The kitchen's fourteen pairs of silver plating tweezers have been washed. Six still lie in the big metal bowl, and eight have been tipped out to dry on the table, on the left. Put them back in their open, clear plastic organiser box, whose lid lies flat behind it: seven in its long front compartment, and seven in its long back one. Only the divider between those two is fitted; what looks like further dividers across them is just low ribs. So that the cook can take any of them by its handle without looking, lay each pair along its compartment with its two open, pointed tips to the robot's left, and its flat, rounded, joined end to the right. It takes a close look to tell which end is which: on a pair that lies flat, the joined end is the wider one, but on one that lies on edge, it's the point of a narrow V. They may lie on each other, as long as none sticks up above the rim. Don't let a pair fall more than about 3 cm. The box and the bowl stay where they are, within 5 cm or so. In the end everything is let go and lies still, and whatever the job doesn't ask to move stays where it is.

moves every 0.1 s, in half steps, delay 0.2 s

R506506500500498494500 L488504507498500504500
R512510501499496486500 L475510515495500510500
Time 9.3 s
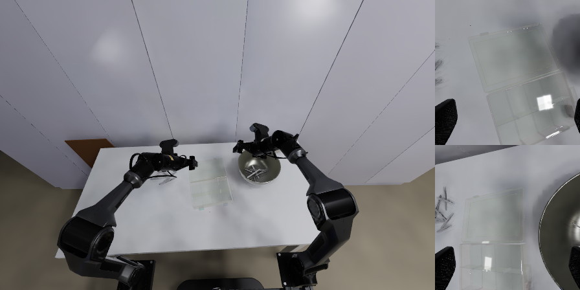C551 R527674380451580535587548511100 L463676364529584546596473488100

R524520503497494480500 L456516528491498516500
R534526504495494474500 L440518537491496518500
R538530502495494476500 L432522542489494515500
R540530502493496476500 L428524544489492515500
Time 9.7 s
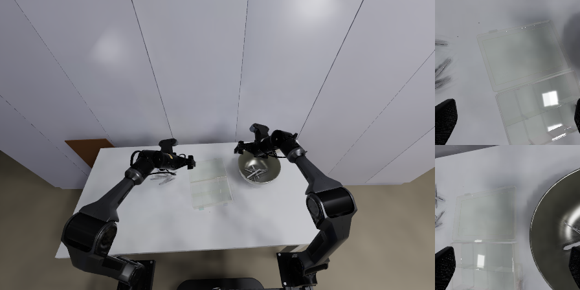C551 R529676380456583534590543512100 L459678366524587543597478490100

R536526502495498480500 L436522541489492513500
R538526504493500480500 L436524539489494511500
R542528506493500480500 L434526541489494511500
R542526506493500480500 L436524539491494512500
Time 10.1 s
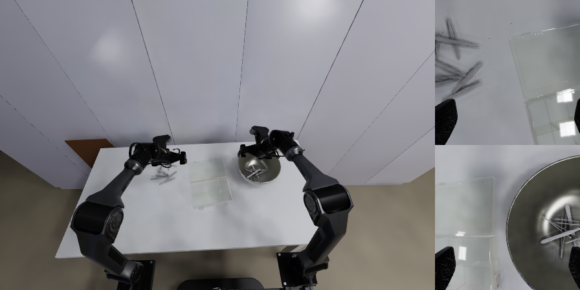C551 R534682380466589530594532513100 L448683373515592537599485496100

R544528506493500480500 L436526539491494512500
R544526506493500480500 L436528539489494511500
R542526506493500480500 L438528537489494509500
R538522504495500480500 L448528531489498509500
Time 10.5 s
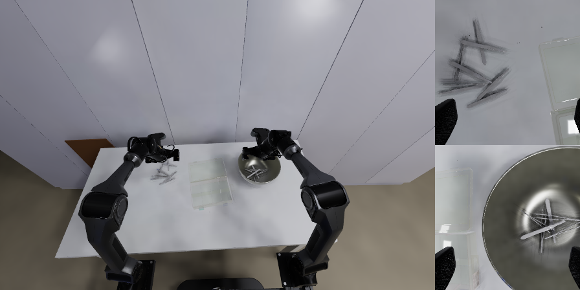C551 R539687381475593525597522513100 L437689380508594532600491501100

R534518504495498482500 L459526526491500510500
R530514504497498484500 L467520522492500508500
R524510503497498486500 L473514517494500508500
R518504503499500490500 L481506511496500504500
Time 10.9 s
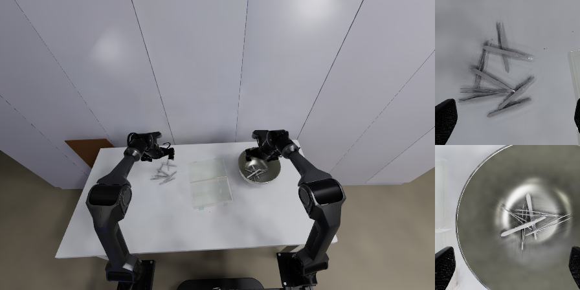C551 R544691381484596522598513513100 L429695385503597526600496503100

R514502503499500490500 L486506507496502504500
R512502503498498492500 L488506507
R512504503499498490500 L488506507496502504500
R512504503499498490500 L488506507496502504500
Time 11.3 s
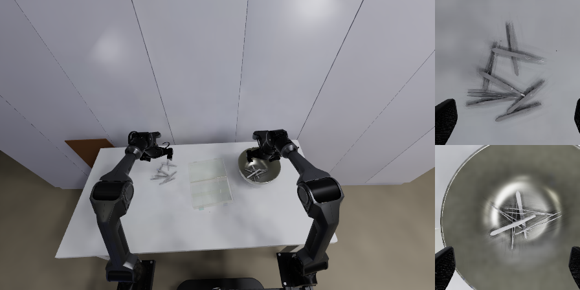C551 R547693381489597521599508513100 L427698386500597523600499503100

R510502503498498492500 L490504505
R510500501498498492500 L492504506496502504500
R508500500498498492500 L494506506496502504500
R506500500 L494502504
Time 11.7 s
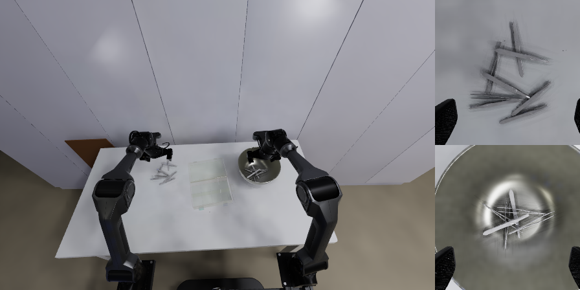C551 R548694382493598519599505514100 L425700387499598520600500502100

R504498500 L496498502
R504498500 L498494502
R504496502 L498492502
R502496502 L498492502
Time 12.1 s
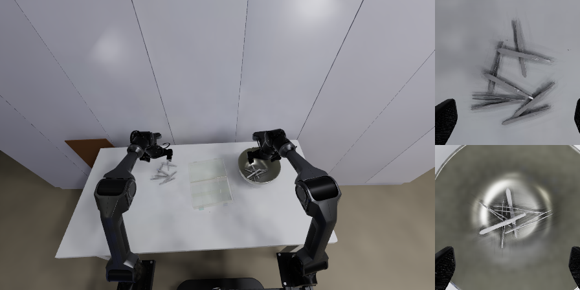C551 R549694382495598519599503514100 L425702387498598518600501502100

R502496500 L498494500
R502496500 L498496500
R502496500
R504496500
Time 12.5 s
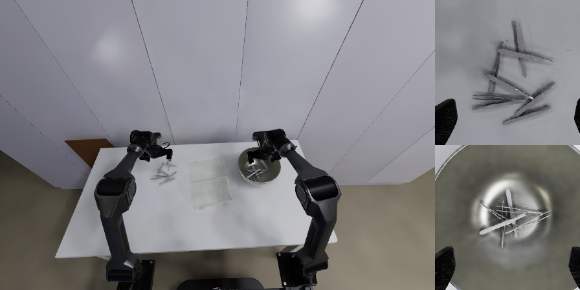C551 R549694382495598519599503514100 L425701388498598518600502502100

R504496500
R504496500
R504496500
R504496500
R502496500
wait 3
L500502500498488498460
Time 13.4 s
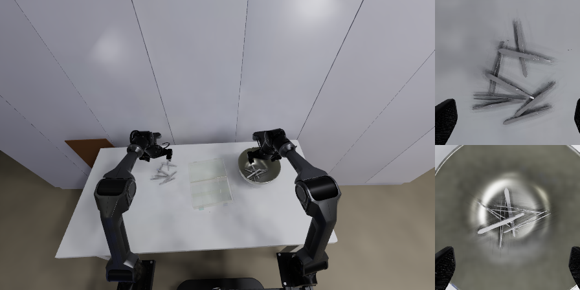C551 R549694382496598518599502514100 L424701388498598518600502502100

L498508498496474496460
L498516498494460496460
L500526496492454494460
L500534496490452493470
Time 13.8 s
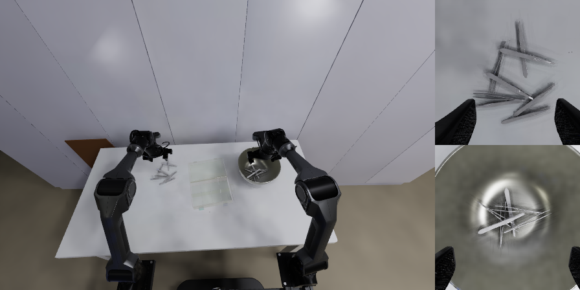C551 R549694382496598519599502514100 L424701388497598518600501509059

L500540494490450493487
L500542494490450495500
L500542494490450497500
L502542494490450497500
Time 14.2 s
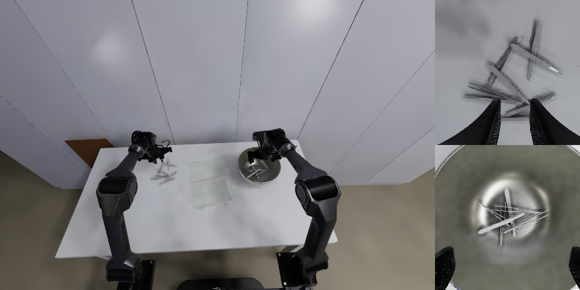C551 R549694382496598519599502514100 L423705387496599513594499535023

L504540494490452497500
L504538494492454498500
L504536494492458498500
L504532494494466500500
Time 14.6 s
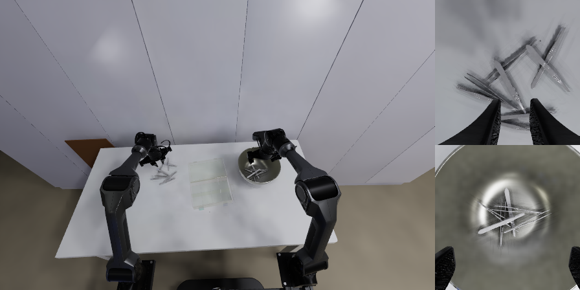C551 R549694382496598519599502514100 L422710386494600508580500559023

L504528496494468500500
L504526496494466500500
L506524496496468500500
L506522494496470502500
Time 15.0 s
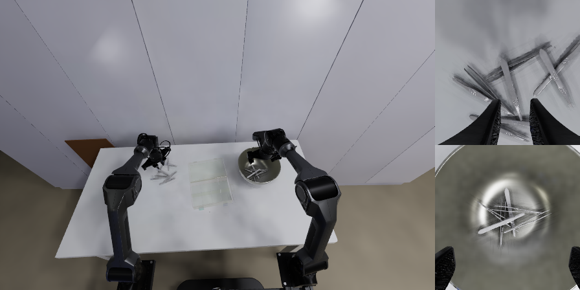C551 R549694382496598519599502514100 L422714386493600504567502575023

L506520494496472502500
L506518494496478500500
L504516496496482500500
L504512496496490500500
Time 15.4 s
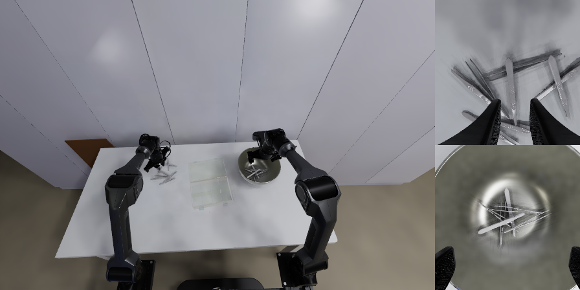C551 R549694382496598519599502514100 L422716386492600502553503584023

L506510496
L504510494
L506510496
L506510496
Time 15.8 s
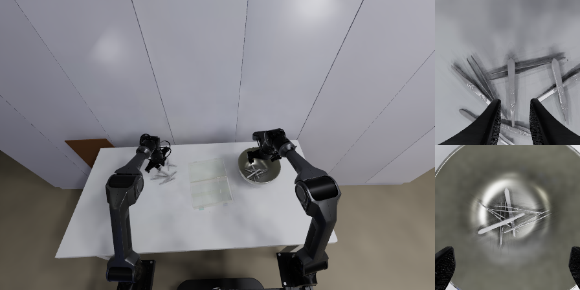C551 R549694382496598519599502514100 L422717386492600501549503587023

L504510496
L506510496
L506510496
L506510496
L504510494
L506510494
L504508496
L504508496
L504508496
L504506496
L504506496
L502506496
L502504496
L502504496
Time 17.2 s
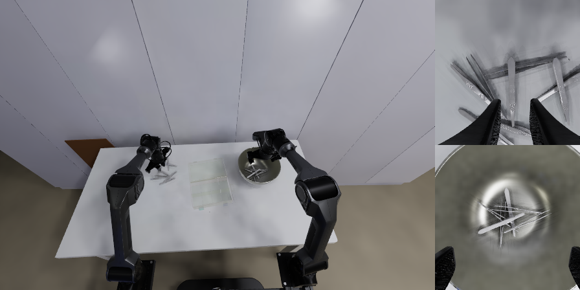C551 R549694382496598519599502514100 L423718385492600500548504587023

L502504496
L502504498
L502504496
L502504498
L502504498
L502504498
L502510498498500498500
L502516498496498494500
L502516498496498494500
L502518498496498492500
L504518498496496492500
L502518498496496492500
L502514500498496492500
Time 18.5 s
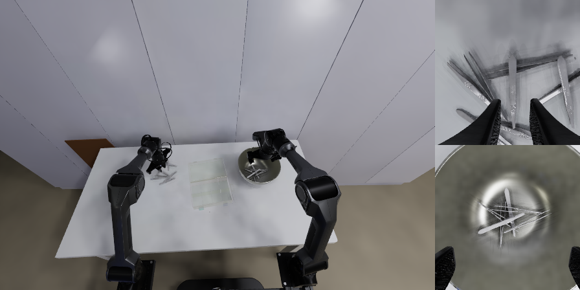C551 R549694382496598519599501514100 L423720385494600498548505588023

L502514500498498494500
L502516502
L502514502
L502516504
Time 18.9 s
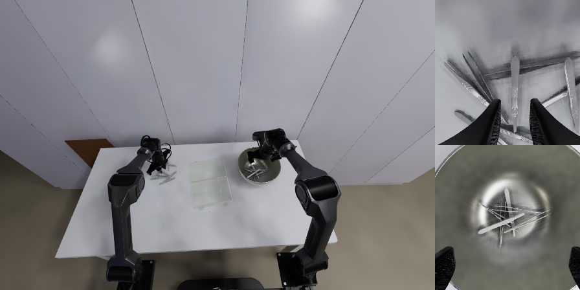C551 R549694382496598519599501514100 L423722384496600496547505588023

L502518504
L502520502
L502522502
L502522502
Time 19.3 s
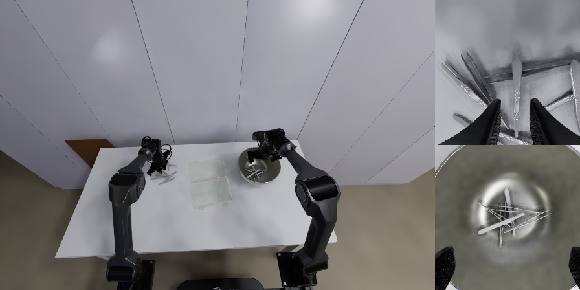C551 R549694382496598519599501514100 L423724384496600495547506588023

L502522500
L502522500
L502520498
L502522498
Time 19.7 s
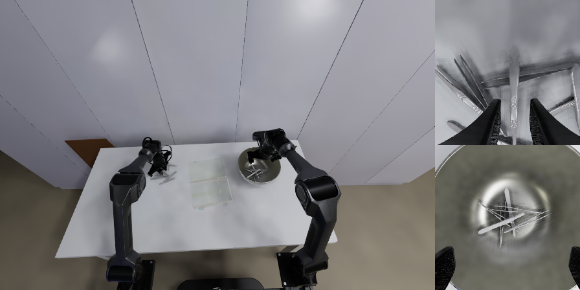C551 R549694382496598519599501514100 L423727384496600495547506588023

L502522498
L502522498
L500500500500500500500
hold
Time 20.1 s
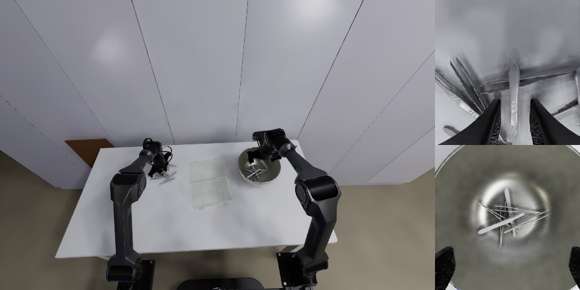C551 R549694382496598519599501514100 L423728384496600495547506588023

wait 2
R500502500498508502460 L500502502502500498477
R498504500498514504460 L500502502500500500477
R496510500496522508460 L500496500500500500492
R494516498493524510460 L500488500500500500495
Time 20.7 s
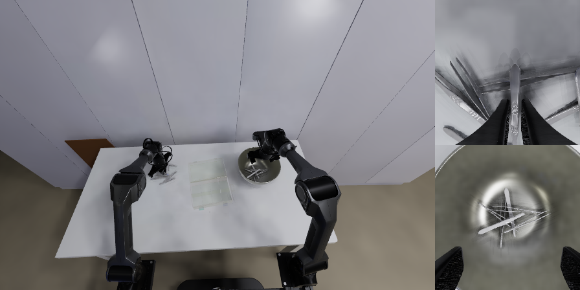C551 R549694382496598519599502512075 L423728384496600495547506588007

R492522498491526510469 L500474502500500498495
R490528497489528509486 L500460502500500498495
R490532497487528509500 L506454496502510500495
R488532495485528509500 L510454495504520500495
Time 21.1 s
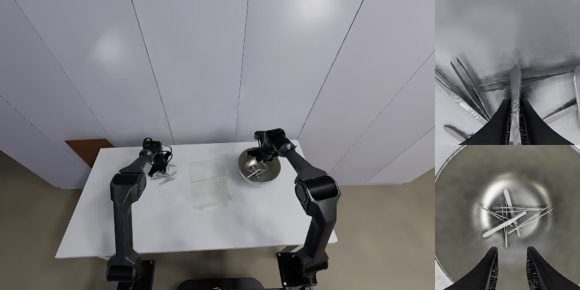C551 R549695382495598518600505500023 L423727385496600495547506588006

R488532495485528509500 L521460487504532498495
R488532495487528509500 L531468476500540498495
R490532495487530509500 L542474470498546498495
R490532495487530509500 L548476473500546498495
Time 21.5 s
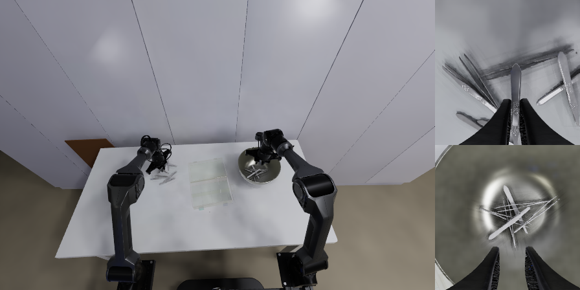C551 R547698382494599514599508485022 L424721384496600497556505583006

R490532497487530509500 L550478473500546498495
R490532497485528509500 L550480473500546498495
R492532498485528509500 L550482471498546498495
R492532496486530507500 L548482471500546498495
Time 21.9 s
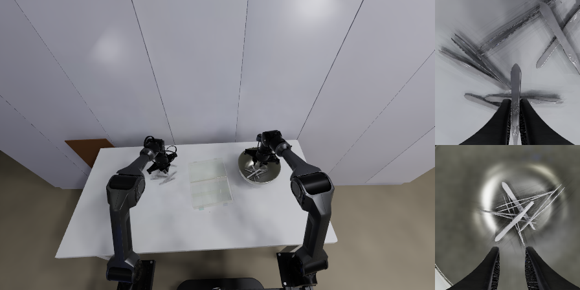C551 R546701381492599510595511470022 L430718379495600497575506565006

R494532496486530507500 L550484471500546496495
R494532496486530507500 L550484471500548496495
R492532496486530507500 L550486473500548496495
R492532496486530507500 L550488473500548496495
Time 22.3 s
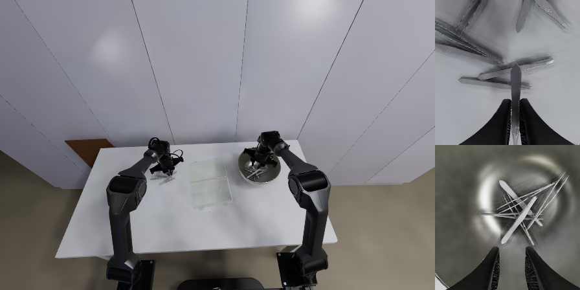C551 R545705382490599507589512455022 L437715374494600496590507543006

R494532494486530505500 L550488473502548496495
R494532494486530505500 L550488473502548496495
R494532496486530505500 L550488473502548496495
R494532496486530505500 L552490473500548496495
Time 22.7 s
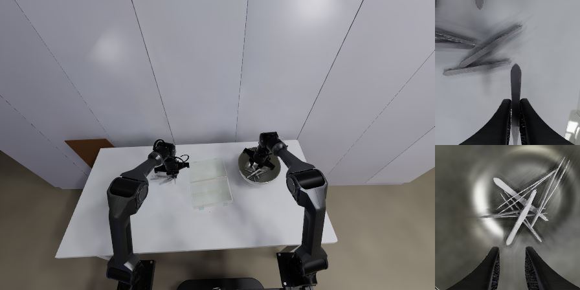C551 R543708381488599503580511442022 L444714370494600497598506517006

R494530494486530505500 L552490471500548496495
R494530494486530505500 L552490471500548496495
R494528494486530505500 L550492469502548496495
R496528496486530505500 L550492471502548496495
